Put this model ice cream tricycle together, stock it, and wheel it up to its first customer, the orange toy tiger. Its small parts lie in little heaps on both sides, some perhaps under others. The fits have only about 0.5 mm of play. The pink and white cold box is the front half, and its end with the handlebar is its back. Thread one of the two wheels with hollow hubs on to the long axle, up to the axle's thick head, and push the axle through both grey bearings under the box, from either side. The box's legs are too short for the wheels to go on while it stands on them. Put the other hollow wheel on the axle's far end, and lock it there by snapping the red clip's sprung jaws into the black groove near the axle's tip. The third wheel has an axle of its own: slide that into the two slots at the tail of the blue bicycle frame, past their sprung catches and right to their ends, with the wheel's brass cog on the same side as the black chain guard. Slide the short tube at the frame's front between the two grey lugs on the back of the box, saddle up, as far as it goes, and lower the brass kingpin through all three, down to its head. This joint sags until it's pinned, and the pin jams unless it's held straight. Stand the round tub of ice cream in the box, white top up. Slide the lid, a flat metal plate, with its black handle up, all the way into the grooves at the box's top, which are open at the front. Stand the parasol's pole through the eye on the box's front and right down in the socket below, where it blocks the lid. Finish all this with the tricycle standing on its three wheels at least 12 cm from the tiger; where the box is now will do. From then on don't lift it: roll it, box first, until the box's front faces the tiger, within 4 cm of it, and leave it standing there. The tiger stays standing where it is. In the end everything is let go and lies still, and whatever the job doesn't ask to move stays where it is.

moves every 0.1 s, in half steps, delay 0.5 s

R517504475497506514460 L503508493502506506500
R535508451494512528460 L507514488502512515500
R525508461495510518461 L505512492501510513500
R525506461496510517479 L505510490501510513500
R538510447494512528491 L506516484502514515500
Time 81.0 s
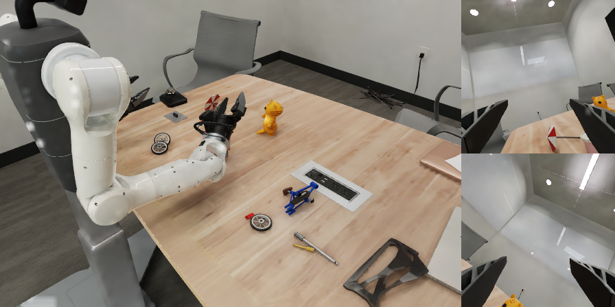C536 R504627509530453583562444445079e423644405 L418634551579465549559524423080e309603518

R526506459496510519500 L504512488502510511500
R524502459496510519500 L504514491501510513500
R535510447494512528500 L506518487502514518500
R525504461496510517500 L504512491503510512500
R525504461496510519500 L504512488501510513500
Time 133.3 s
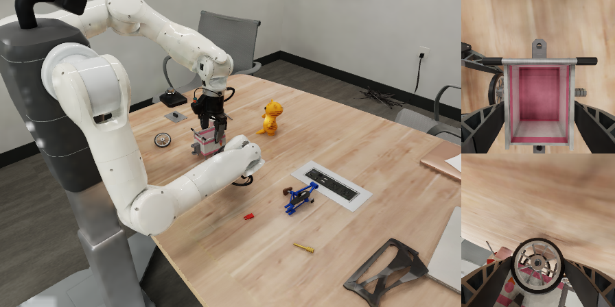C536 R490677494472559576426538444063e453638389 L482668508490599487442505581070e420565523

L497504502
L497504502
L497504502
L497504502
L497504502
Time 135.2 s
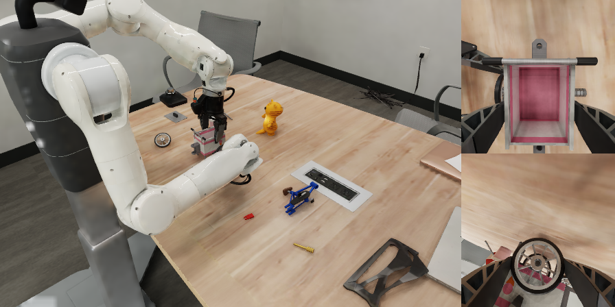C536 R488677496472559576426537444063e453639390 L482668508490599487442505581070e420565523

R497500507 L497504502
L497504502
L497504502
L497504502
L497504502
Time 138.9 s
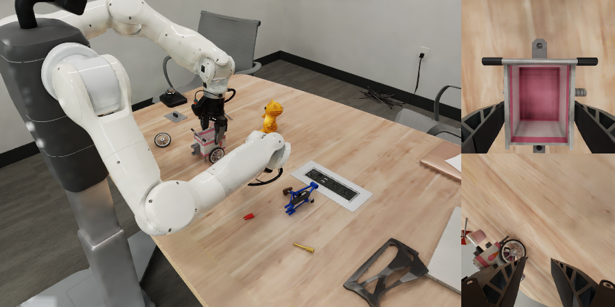C536 R500671469466572561478557421031e468623375 L482669508488599491442500582070e421565521

R527500445490476478500e561358461
R518508436482472479500e555362479
R516512440476478482500
R512510452476482485500
R511508457471484488500
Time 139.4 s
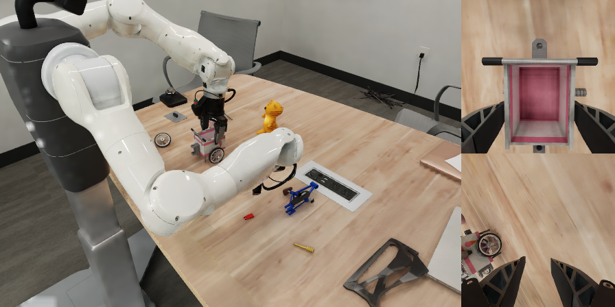C536 R508670455469580552512557419031e474611368 L482669508488599491442500582070e421566522

R511508462468486487500
R507504481481492493500
R501504487482494495500
R505508478477494493500
R504506483480494494500
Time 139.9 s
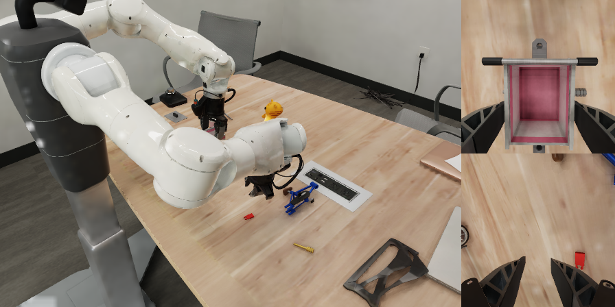C536 R513672442475592531536539415031e484588365 L482669508488599491442500582070e421566522

R504502491488498496500 Le495508508
R501502494491498496500 Le495508508
R502504489488498496500
R501504490488496496500
R502504489488496496500
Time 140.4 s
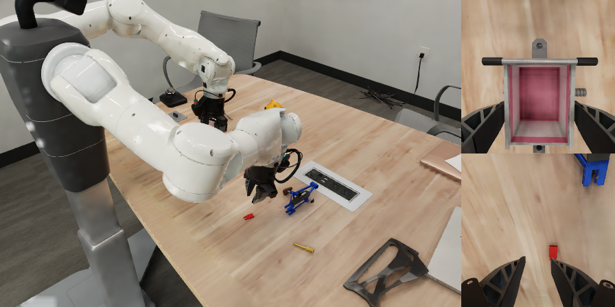C536 R514674435480598509545517412031e487588368 L482669508488599491442500582070e421566522

R501504490488498496500
R502504489491498496500e509490511
R501502494e509486506
R506498494
R503498498
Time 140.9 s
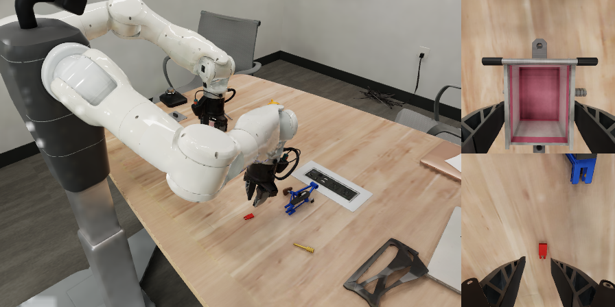C536 R515675433483599497547506412031e488590370 L482669508488599491442500582070e420567523

hold
hold
R502500496
hold
hold
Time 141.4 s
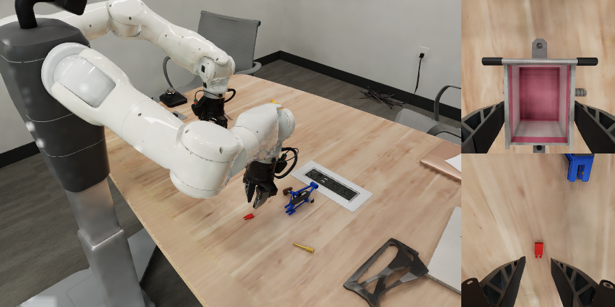C536 R515675432485599493549501413031e489590372 L482669508488599491442500582070e420567523

R501518497
R498532497497502499500
R493534497
R496528500
R497522499
R494518499e505494504
R494518499e505492504
R501514497
R500514500
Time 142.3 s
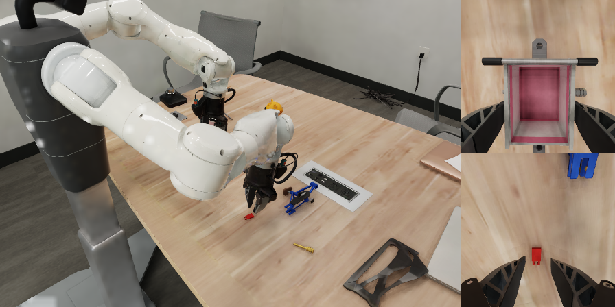C536 R515680431486599491548499412031e489591373 L482669508488599491442500582070e420567523

R498516501
R497510499
R497504499
hold
hold
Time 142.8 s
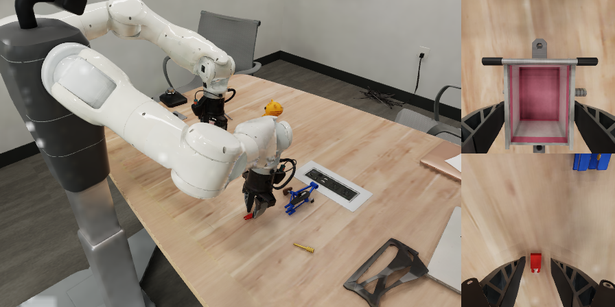C536 R515684430486599491548499412031e490592374 L482669508488599491442500582070e420567523

hold
R498502501500502500469
R498502501500502500469
R498500501501500502483
R498500501501500502488
R498500501500500500488
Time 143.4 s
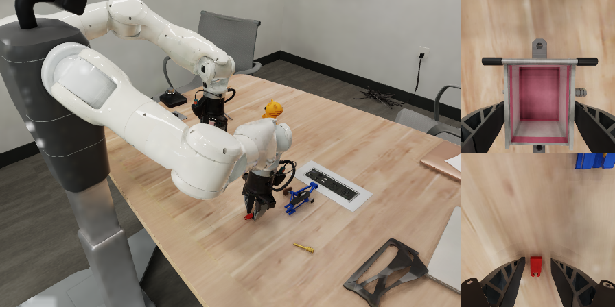C536 R515686430485599491548499412031e490592374 L482669508488599491442500582070e420567523

R500500500500500500488
R500492500
R500482500
R502464499
R504450500
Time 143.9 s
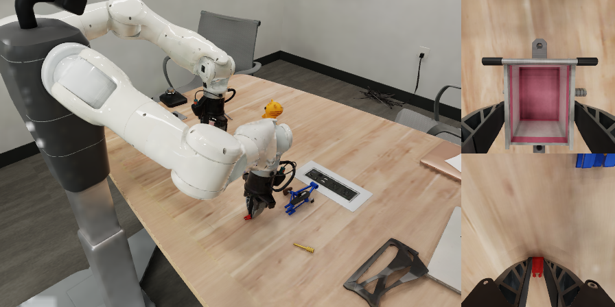C536 R515686430485599492547500412013e490592374 L482669508488599491442500582070e420567523

R508466502
R508488502
R504496500
R503496501
R504496500
R504496500
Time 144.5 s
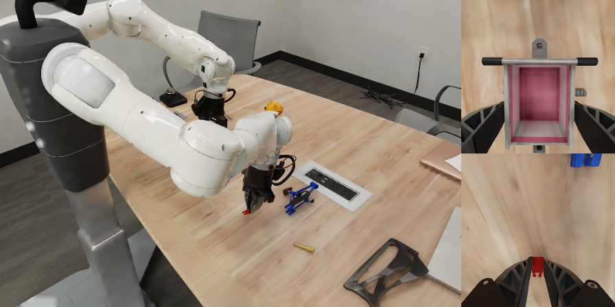C536 R514680430484598491547500412013e490589372 L482669508488599491442500582070e420567523

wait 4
R494498516512490497490
R488496534526480493490
R482496538529478493490
R480496536527478494490
R482496535529476493490
R482494535529478493490
R482494535528478496490
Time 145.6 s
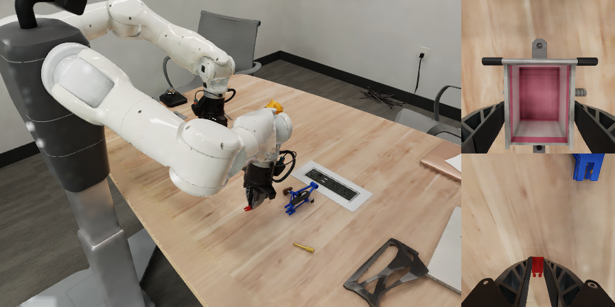C536 R514678433487599498552505414013e489588371 L482669508488599491442500582070e420567523

R482496538530478495490
R483496537529478493490
R479498535527478494490
R481498533529478493490
R481498533529478493490
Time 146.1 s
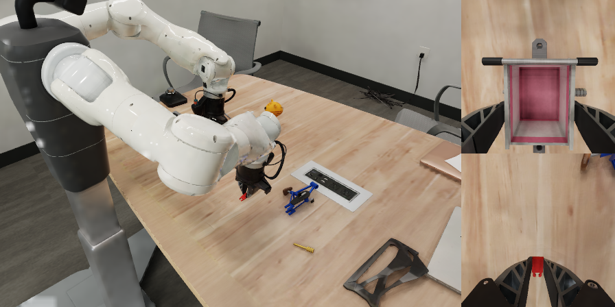C536 R510677444492597523569522431013e486582365 L482669508488599491442500582070e420567523

R481498533527478494490
R481498533527478494490
R484498534527478494490
R482498535529478493490
R484498534529478493490
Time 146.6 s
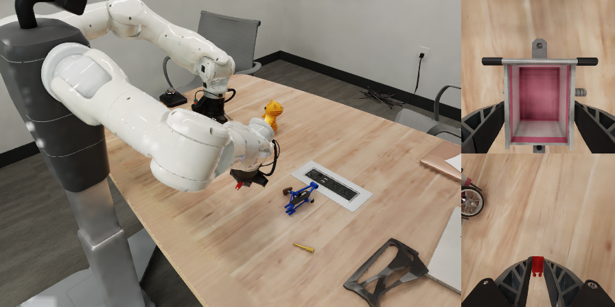C536 R507674454491587548583533455013e485578363 L482669508488599491442500582070e420567523

R481500533528476496490
R482498535528478496490
R484500534529478493490
R484498534529478493490
R484500534527478494490
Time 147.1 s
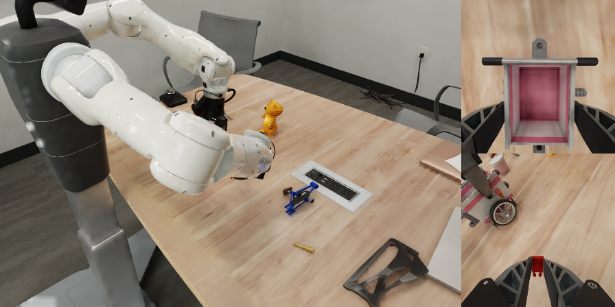C536 R503672464485573567592535484013e485581364 L482669508488599491442500582070e420567523

R485498536529478493490
R486496537529478493490
R487496535529478493490
R488496536529478493490
R488496536529478493490
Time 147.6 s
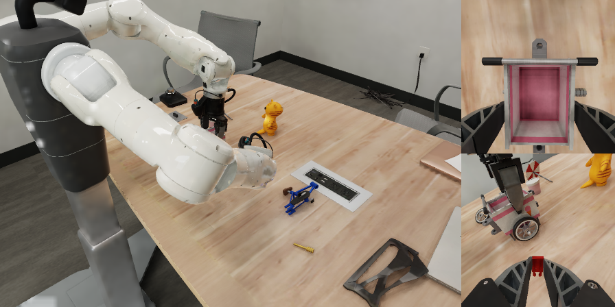C536 R499670474472554580595530513013e486589367 L482669508488599491442500582070e420567523

R488494536531478492490
R489496535529480493490
R491496534525482494490
R496498524516488495490
R498506515508496497490
